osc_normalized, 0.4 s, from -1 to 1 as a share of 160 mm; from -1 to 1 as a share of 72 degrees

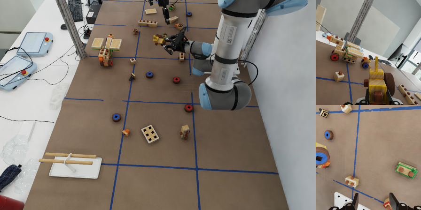R 370 -174 182, -24 38 -89, 11 -90 -42, 65. L 393 37 173, 84 -50 -22, -35 -80 48, 31. Camera 385 1124 1007, 2 -57 -82, -100 -4 0

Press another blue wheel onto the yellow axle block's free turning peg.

[-0.273, -0.594, -0.110, -0.046, -0.075, 0.184, -0.50, -0.038, -0.235, 0.039, 0.245, -0.249, -0.223, 1.00]
